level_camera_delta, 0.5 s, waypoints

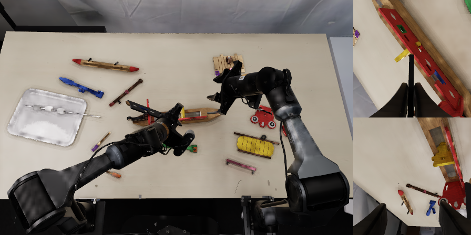R 133 713 355, -48 82 30, -33 15 -93, 53. L -1 782 272, 26 82 52, -54 57 -62, 5. Camera 933, 2 94 34, 100 -2 0

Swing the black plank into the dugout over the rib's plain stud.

R540647501480459466501 L553512576458467469495
